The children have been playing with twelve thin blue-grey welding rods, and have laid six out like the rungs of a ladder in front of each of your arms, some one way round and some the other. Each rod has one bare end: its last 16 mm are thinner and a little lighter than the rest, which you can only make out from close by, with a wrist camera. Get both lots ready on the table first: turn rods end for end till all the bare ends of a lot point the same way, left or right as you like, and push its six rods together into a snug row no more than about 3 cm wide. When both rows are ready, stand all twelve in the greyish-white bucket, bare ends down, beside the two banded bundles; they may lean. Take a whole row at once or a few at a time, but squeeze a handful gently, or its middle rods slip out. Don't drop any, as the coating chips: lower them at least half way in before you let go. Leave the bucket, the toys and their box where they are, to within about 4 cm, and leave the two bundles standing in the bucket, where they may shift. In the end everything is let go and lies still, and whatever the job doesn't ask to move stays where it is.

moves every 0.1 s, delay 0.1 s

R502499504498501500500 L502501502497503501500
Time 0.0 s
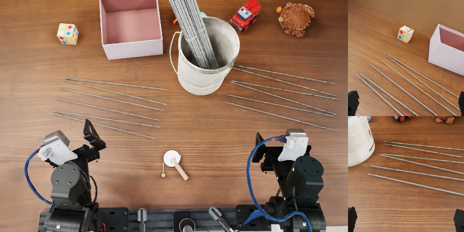C572 R570695297498547588600503501093 L436685300476526594590469532093

R505498508496502500500 L503501505493506502500
R508495513493504500500 L506501508489510504500
R511488517493505500500 L510494511488514505500
R515479524493506500500 L514487514487519507500
R518475529493508499500 L516487517484523508500
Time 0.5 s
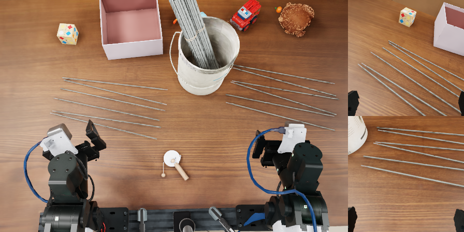C572 R571698300500560580600504497093 L437689301481541589593477530093

R519475532491508499500 L518489519482526509500
R521475534490509499500 L519491520480528509500
R523474536491510499500 L519491520480528509500
R523476534491510499500 L517489521482527509500
R521478530493509499500 L514488520486524508500
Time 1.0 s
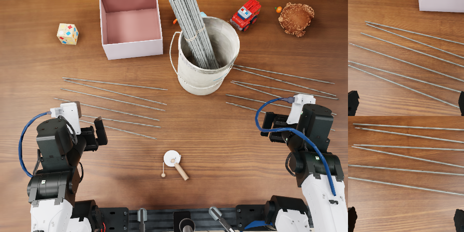C572 R578695311506576564599502488093 L442691306500570572599492507093

R519479528494509498500 L511488518489522507500
R516481523496508499500 L509490515492518506500
R514482521498507499500 L508488515494516505500
R511484515501505499500 L506488512498511503500
R508485511503504499500 L506489511502507502500
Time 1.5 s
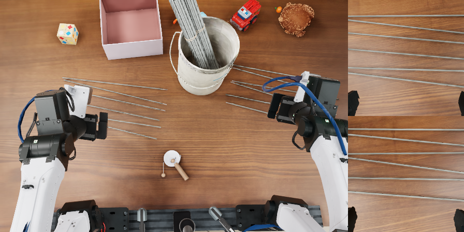C572 R583693319511584553598499480093 L444692310508584553599499486093

R506486508503503499500 L505489508503505501500
R506486508503503499500 L504490507503503500500
R505487509504503499500 L503490507503503500500
R505487508504503499500 L503490507503502500500
R505488508504502499500 L503490507503502499500
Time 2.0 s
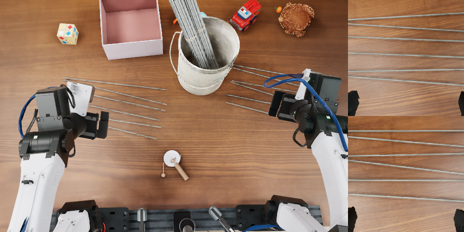C572 R583692319512585552598499479093 L445691310509585553599500483093

R505488508504502499500 L503490507503502499500
R504488508504502499500 L503490507503502499500
R504488508504502499500 L503490507503502499500
R505488508504502499500 L503490507503502499500
R505487508504502499500 L503490507503502499500
R504487508504502499500 L503492506
R504488508504502499500 L502495503
R505488508504502499500 L501498502
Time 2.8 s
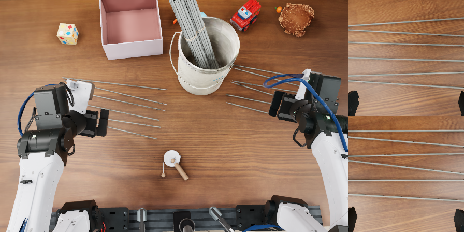C572 R583692319512585552598499479093 L445689312510583554598500482093

R505488508504502499500 L501499501
R504488508504502499500 L501499501
R504488508504502499500 L500499501
R504488508504502499500 L500499501
R504488508504502499500 L500499501
R504488508504502499500 L500499501
R504488507503502499500
R503491505
R502496503
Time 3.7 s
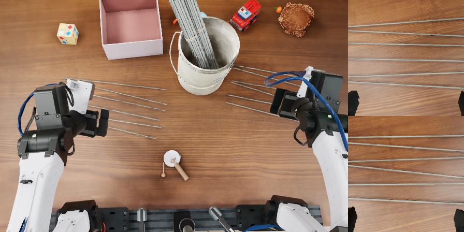C572 R584689321514583554597499477093 L445689312511583554598500481092

hold
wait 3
R502503504499510505495 L501504506498510505495
R503508508498520509495 L502509511496520509495
R504515511495531514490 L503515515494532515490
R505519511494540517490 L504518516494541518490
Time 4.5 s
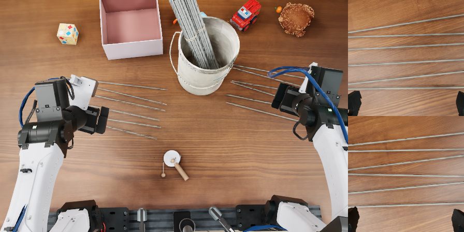C572 R585691323516585550594503466087 L446691315512585550595504470086

R504522513494548521490 L504522518493550522490
R504525514494555523490 L505525519493557525490
R503527514494560525490 L505527519492562526490
R503528513494562525490 L504528519492564527490
R502526511494559524490 L500528516493561527490
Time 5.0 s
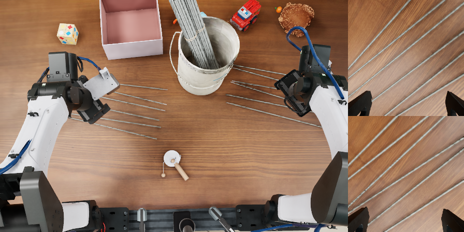C572 R587701330517595528554515417068 L448700324516594529555516418066

R500525509495555523490 L498528512494557526490
R498523505496548520490 L496525506494549523490
R496521502496543519490 L494523502494543521490
R494522496494529514490 L494524496493529515490
R494524493493517509490 L494526491491517510490
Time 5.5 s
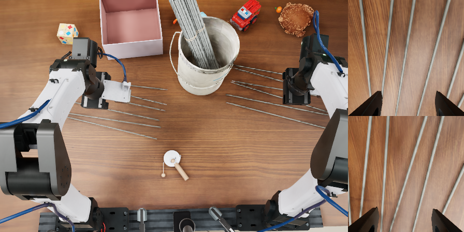C572 R589710334507599513491514401049 L449710330505599515490515402047

R493524491492508506490 L495525489490508506490
R494523490492504505490 L496524489491504504490
R495516492494502504490 L497515492494502503490
R496509494496500503490 L497509492496502503490
R497504496498500502490 L497505494497501503493
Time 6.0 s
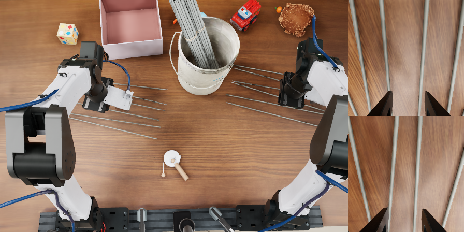C572 R588718332502600505480506402031 L448718328501600506479506402027

R497503496498500502494 L498504494497501503500
R497503496 L498504494497500502500
R497503496 L498504494497500502500
R497503495 L498504494497500502500
R497503495498500502500 L498504495498500502500
R497504495498500502500 L498504495498500502500
R497504495498500502500 L498505494497500502500
R497504495497500502500 L498505493497500502500
R497504495497500502500 L498505493497500502500
R497504495498500502500 L498505493497500502500
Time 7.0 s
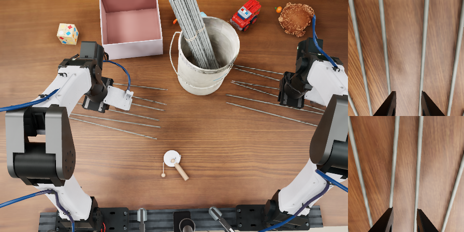C572 R588718332502600505479506402023 L448718328501600506479506402023

R497503495 L498505493497500502500
R497503495 L498504493497500502500
R497505492496500501500 L499505492496500501500
R498506491495500501500 L501506491495500500500
R498509490494500501500 L501509491494500500500
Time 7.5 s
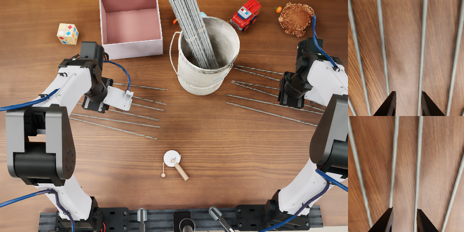C572 R588718332502600505479505402023 L448718327500600505479505402023

R498512491494499501500 L501510492495500500500
R498512491494499501500 L501510494496500500500
R498512491494499501500 L501509494496500500500
R498511491495499501500 L501510494495500500500
R498512492495499501500 L501511494495500500500
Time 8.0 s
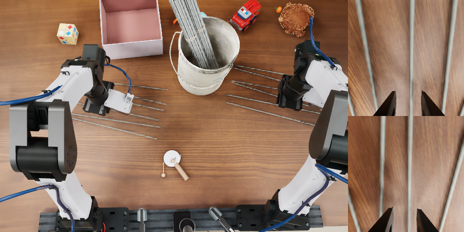C572 R588721330501600500479500402023 L448721325500600499479499402023

R498509492495499501500 L501507496497500500500
R498507493496499501500 L501505496
R499506493497499501500 L501505496
R498506493497499501500 L501505495
R498506493497499501500 L501505495
R498506493497499501500 L501505495
R498506493497499501500 L501505495
R498506493496499501500 L501505495
R498506493497499501500 L501505495
R499506493497500501500 L501505495
R498506493497500501500 L501505495
R498506493497500501500 L501505495
R498506493497500501500 L501505495
R498506493497499501495 L501505495498500499495
R498506493497499501495 L501505495498500499495
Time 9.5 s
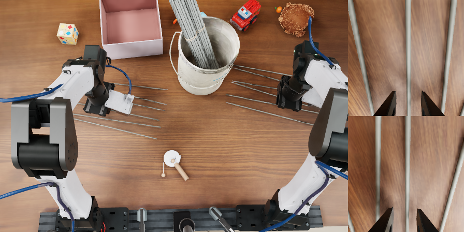C572 R587722330501600498479498402021 L448722325500600498478498402021

R498506493497500501490 L500505495497500499490
R498506493497500501490 L500505494497500499491
R498505493497500501492 L500505494497500499493
R498505493497499501495 L500504493497500499495
R498505493497499501495 L500504493497500499495
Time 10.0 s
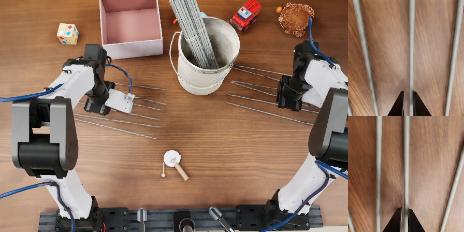C572 R588722330501600498479498402006 L448722326500600499478499402006

R498505493497500501500 L500504492497500499500
R498505493497500501500 L500504492497500499500
R498505493497500501500 L500505492497500499500
R498505493497499501500 L500505492497500499500
R500485502504500499505 L499484501505500500505
R502463512512500497500 L499463511512500500500
R506452510512497497500 L498452503512496499500
R510443507510493497500 L496442495511492499500
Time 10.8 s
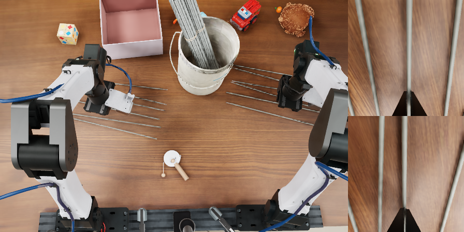C572 R588718331501600501479502402003 L448718326500600502478502402003

R511456505508478497500 L495456487509477498500
R511471507508464496500 L494473483507464497500
R508480505506452495500 L493486480504451496500
R506482503506445494500 L492488480504444495500
R505482502505438494500 L492486484506436494500
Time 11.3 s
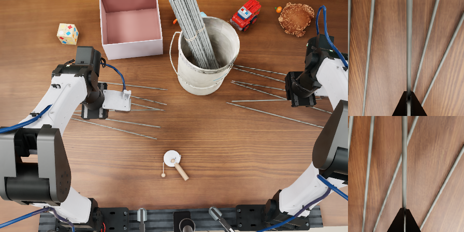C572 R591712330502600503511503401003 L448711318500600504509504400003

R504483501505432493500 L492485488507430494500
R502486500505426492500 L492485494507423493500
R501487500504421491500 L493487497507418492500
R500487501504418490500 L494487503507414491500
R499488502504415490500 L495487506507411490500
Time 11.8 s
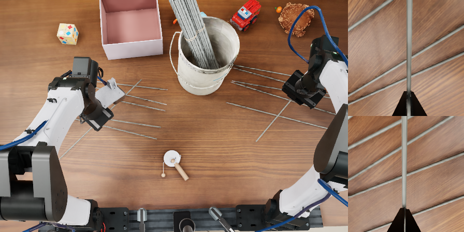C572 R592711329503600507581501442003 L447710312500600505580503440003

R498488501503415489500 L497487514507411490500
R498488501503415489500 L499487519506412489500
R497487501503418489500 L502487527506415489500
R496487502504421489500 L504487536507418490500
R495487502504427489500 L506486540507424490500
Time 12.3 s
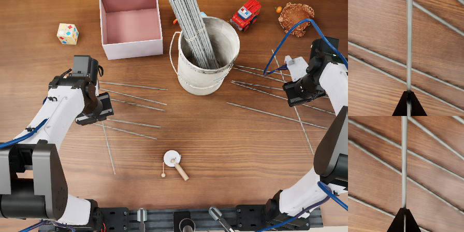C572 R593711329504599510589492545003 L448711317501600507588496547003

R493487503504431490500 L508486541507429491500
R490488503503436490500 L507486540507435491500
R488488504504440491500 L507486538507438491500
R488499500501457495500 L503496527503456495500
R491509497498473498500 L501506517500472497500
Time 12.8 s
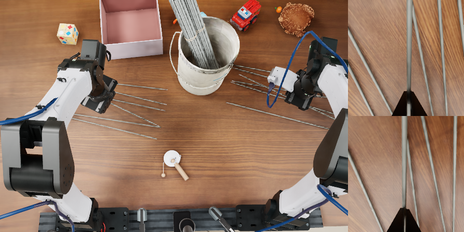C572 R592711330504599512540487591003 L451711328502600510537490592003

R493515495496486500500 L499511509498485499500
R493520493494492502500 L499510506498491500500
R493520493494495502500 L499504508500495500500
R493515494495496502500 L499500509501496500500
R493512495497496502500 L499497509502497500500
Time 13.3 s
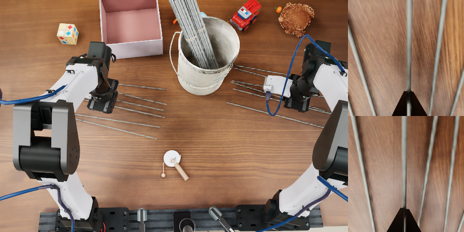C572 R592717328503600505526494596003 L452720327501600500522500598003

R493511495497497501500 L499497509502498500500
R493510495497497502500 L499497509502498500500
R493511494497497502500 L499499508502498500500
R493511494497497502500 L499501506501498500500
R493511494497498502500 L499502504500498500500
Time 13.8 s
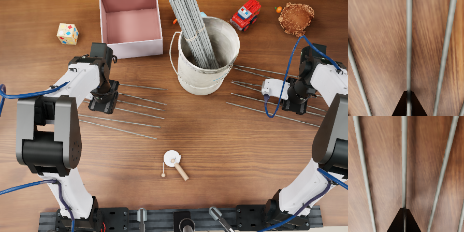C572 R591721327502600500525499597003 L451723327500600497521503598003

R494508495498498501500 L499502504
R494505497 L499502504
R495504497 L499502504
R495504497 L499502504
R495504497 L499502503
R495504497 L499502503
R495504497 L499502503
R495503496 L499502503
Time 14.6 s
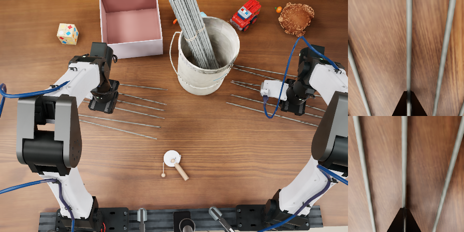C572 R591722327501600499525501597003 L451722327500600497521503598003

R497502496 L499502503
R497502496 L499502503
R497502496 L499502503
R497502496 L499502503
R497502496 L499502503
R497502496 L499502503
R497502496 L499502503
R497502496 L499502503
R497502496 L499502503
R497502496 L499502503
R497498498500498500514 L499497505502498500514
R498493500502498500513 L499493507504498500513
R499477506508499499508 L499477512509498499507
R501461513514499498500 L500461518515498499500
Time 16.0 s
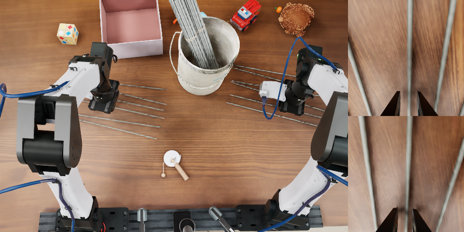C572 R590722326501600499524501597015 L451722327500600496521504598015

R503450521517500497500 L499451519518498499500
R505445529519500497500 L498443517520498499500
R506459539513499498500 L495458499515497499500
R507469551508499499500 L493474482509495500500
R509479565503498500507 L491493473504494500506
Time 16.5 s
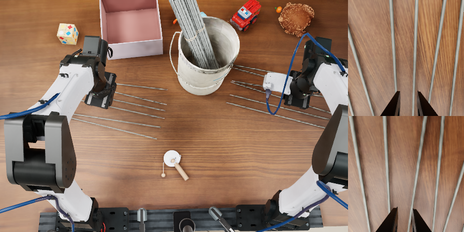C572 R592710336504599513523487596015 L452711327502599510521490597015

R510493569499498501507 L490502476503493500506
R510500564499498501500 L492507484500494500500
R508502556501498501500 L494509490498496500500
R505505534501498501500 L494509497498496500500
R502508518500499501500 L494514495496496501500
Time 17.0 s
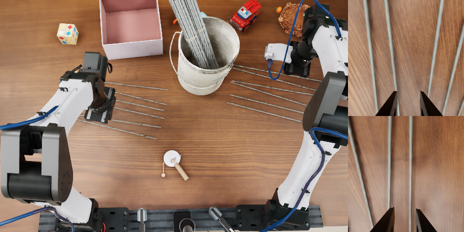C572 R594714355503600505521494598021 L451716320502600506519494598021

R500508506498499501500 L494509496498496501500
R500507505499500501500 L494501499500497500500
R501500506 L494496502502497500500
R501494508 L494495503503497500500
R502491508 L494495503503497500500
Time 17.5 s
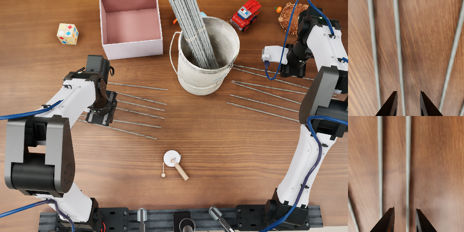C572 R594721356501600500520500598021 L451720318501600501519499598021

R502490508503500500500 L494495503503497500500
R502491508 L494495503503497500500
R502491509503500500500 L494495503503497500500
R502490509503500500500 L495495502502497501500
R502490509503500500500 L497494502
R502490508503500500500 L498494502
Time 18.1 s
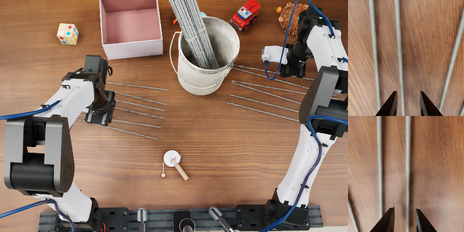C572 R594721356501600500520500598021 L450720318501600501517499599021

R502490508503500500500 L498494502
R502490508503500500500 L498494502
R501490508503500500500 L498494502
R502490508503500500500 L498494502
R501491507 L498494502
R501492506 L498495502
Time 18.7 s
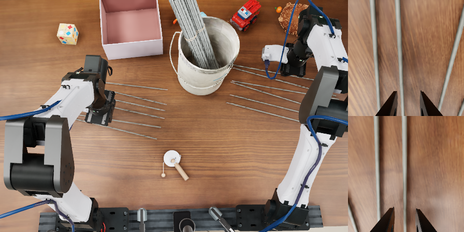C572 R594720356502600501520499598021 L450720318502600502516498599021

R501493506 L498497501
R501493506 L498499500
R501493505 L498499500
R501493505 L498499500
R501493505 L498499500
R501493505 L498499500
R501493505
R501493505
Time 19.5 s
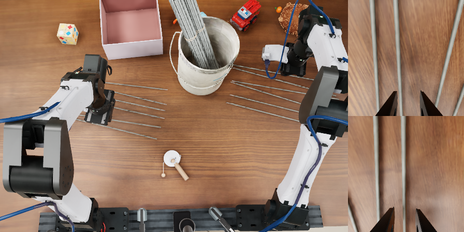C572 R594720357502600501520499598021 L450719319501600503516497599021

R501493505
R501494505
R501496503
R500498502
hold
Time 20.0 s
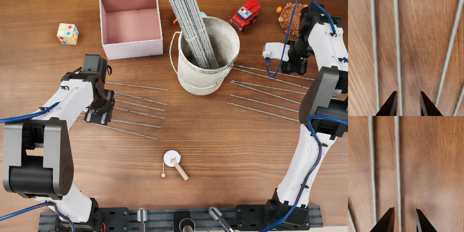C572 R595719358502600502520498598021 L450719319501600503516497599021

hold
R499503497499499501500 L500503497498500500500
R499507494496499501500 L499507494496500500500
R499510493496499501500 L499510494495500500500
R499512494496500501500 L500513493494500500500
R499512496497500501500 L500517492493500500500
R499512496497500501500 L501519491492500500500
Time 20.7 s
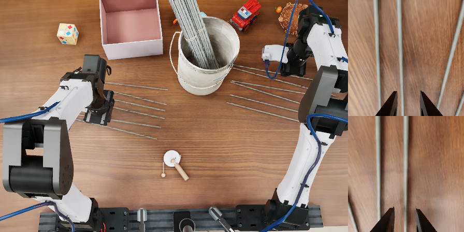C572 R594721356501600498519501598021 L449719318500600502515498599021

R499509497 L501516492493500500500
R500505498 L501512494495500500500
R500505498 L501510495496500500500
R499505498 L501510495496500500500
R499505498 L501510495496500500500
R500505498 L501510495496500500500
R500505498 L501510495496500500500
R499505498 L501510495496500500500
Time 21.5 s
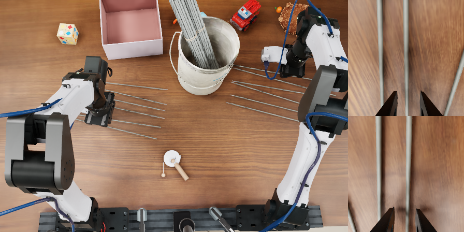C572 R594722356501600497519502598021 L449722317500600498515502599021

R500505498 L501508496497500500500
R500505498 L501506497
R500505498 L501506497
R500505498 L501506497
R499505498 L501506497
R499505498 L501505497
R500505498 L501506497
R500505498 L501506497
R499505498 L501506497
R499505498 L501506497
R500505498 L501506497
R500505498499500500495 L501506497497500500495
R499505498499500500495 L501506497497500500495
R499505498499500500490 L501505497498500500490
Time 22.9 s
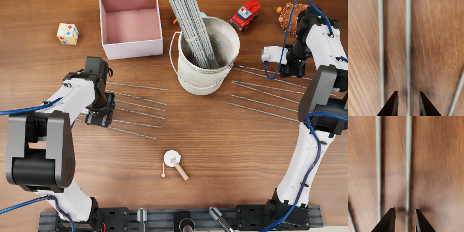C572 R594722356501600497519502598019 L449722317500600497515503599018

R500505497499500500491 L501506496497500500492
R500505497499500500493 L501505496497500500494
R499505497498500500495 L501505496497501500495
R499505497498500500495 L501505496497501500495
R499505497 L501505496
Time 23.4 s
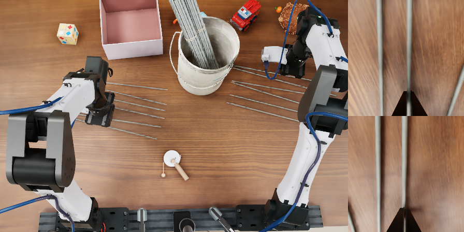C572 R594722356501600497519502598003 L449723317500600497515502599003

R499505497 L501505496
R499505497 L501505496
R500484503504500499505 L500484505506501500505
R501464509509500498500 L500463514515500499500
R507452500509504498500 L500451512515504499500
R512441491509507499500 L499444508513508500500
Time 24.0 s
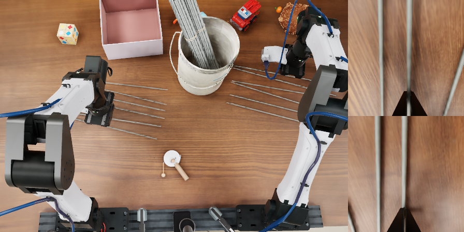C572 R594722356501600498519502598003 L449719318500600501515499599003

R511447484508521499500 L499460504509521501500
R510465478507534500500 L499473509509533502500
R507482474505545502500 L499480508509544503500
R505489475504551503500 L498483505508550504500
R504486478505557503500 L498484502508556505500
